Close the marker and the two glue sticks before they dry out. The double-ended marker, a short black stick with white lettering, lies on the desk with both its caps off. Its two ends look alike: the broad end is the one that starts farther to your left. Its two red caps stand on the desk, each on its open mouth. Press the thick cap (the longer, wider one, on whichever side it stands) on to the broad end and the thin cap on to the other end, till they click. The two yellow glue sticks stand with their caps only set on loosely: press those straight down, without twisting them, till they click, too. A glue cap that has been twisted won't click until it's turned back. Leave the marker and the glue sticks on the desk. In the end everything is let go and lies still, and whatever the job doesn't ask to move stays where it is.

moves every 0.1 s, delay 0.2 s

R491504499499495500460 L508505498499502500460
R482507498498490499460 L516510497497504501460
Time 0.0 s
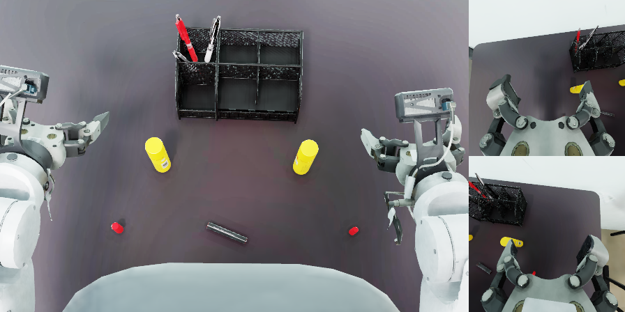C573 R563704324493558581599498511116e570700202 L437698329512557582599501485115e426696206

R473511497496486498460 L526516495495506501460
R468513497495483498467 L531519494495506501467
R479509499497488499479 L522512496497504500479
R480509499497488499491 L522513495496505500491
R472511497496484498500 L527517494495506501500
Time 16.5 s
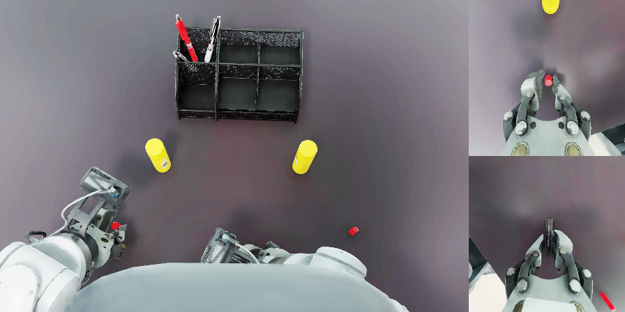C573 R503752276455587522543499590014e591693210 L449748292524587544587500451014e413689188

R500502499500500500487
R501502499
R501502499
R501502499
R501502499
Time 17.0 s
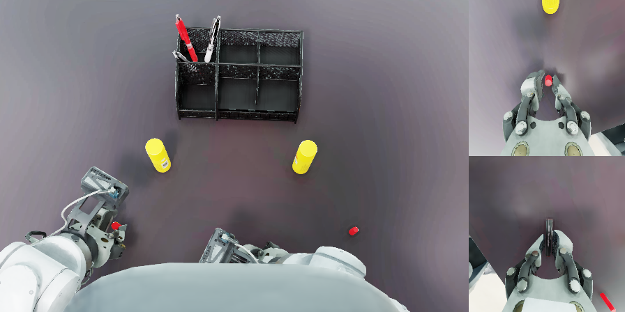C573 R503752276454586522543499590014e591693210 L449748292524587544587500451014e413689188

R501502499
R501502499
R501502499
R501502499
R501502499
R501502499
R501502499
R501502499
R501502499
R501488499 L500487500
R501474499 L500473501
R492461517505499505490 L504461511501503494490
R484456534511498510490 L507456519503506488490
R483465539513497511490 L504462523504505487490
R483474535512497510490 L503473521503505488490
R487482531510498508490 L503481518502504490490
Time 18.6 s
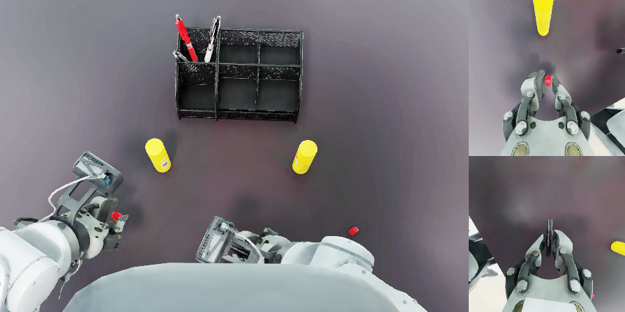C573 R499737284446579529540494592014e591692213 L453731296539582543583489445014e411689193

R488482532510498509490 L503481519502504490490e485499520
R488481534510497509490 L505480519502505489490e483497522
R490483532509498508490 L503482519503505491490
R490482533510498508490 L504482519503504490490
R490481533511497509490 L505480520502505488490
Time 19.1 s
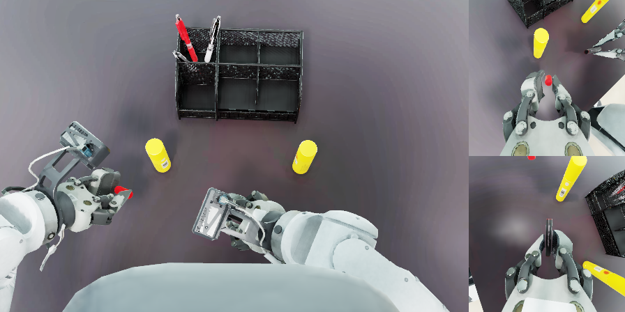C573 R493729299434565538537484592014e590692219 L456722304558571540574475437014e406690202

R491482531510497509490 L504482520502504489490e489497523
R492483532509497508490 L503482521502504490490e489496524
R492482534510497509490 L506482520502506489490
R493482532510498508490e490501513 L505483519502505490490
R494483531510497508490 L505483520502504490490
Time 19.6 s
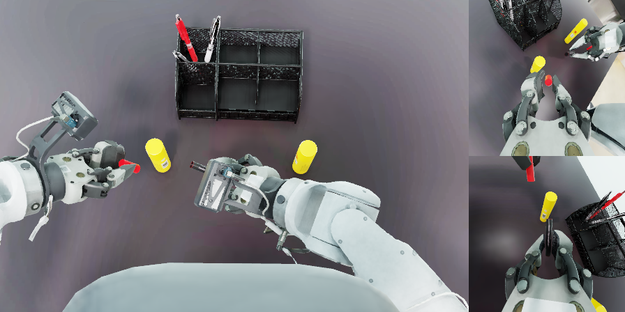C573 R488722314423547543534474590014e587692225 L460713312575556536561462430014e403689212

R492480533510497510490 L506481521502505488490
R494482532509498508490 L506482520502505489490e494494526
R496489517505499504490 L506484520501504490490e495493526
R497495505 L506486518501504491490
R498497501 L506487517502504491490
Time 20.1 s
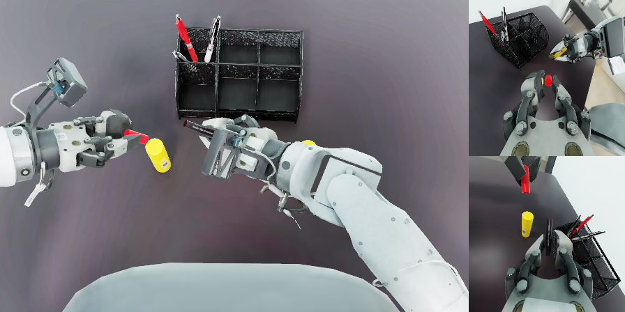C573 R486715327416531546534465587014e583692232 L464704322588538530546453424014e403688225

R498497501 L506490513501503493490
R498496501 L507496509500502496490
R498496501 L508500505e500498507
R499496501 L508502503501501498490e499499504
R499496501 L506502502
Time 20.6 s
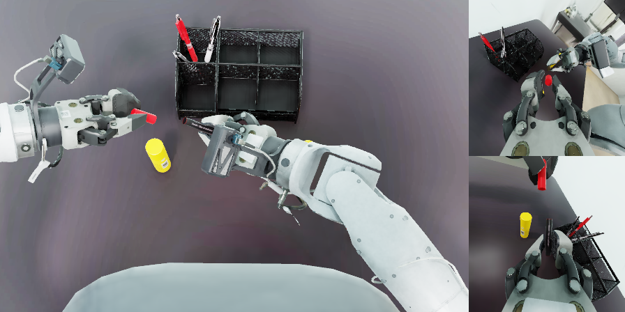C573 R486716327416531545534465587014e583691232 L467701326592530526538450422014e404687231

R499496500 L505503502
R499496500 L506501503500500498490
R499496501 L506501503
R499496501 L505500502
R498496501 L502499501
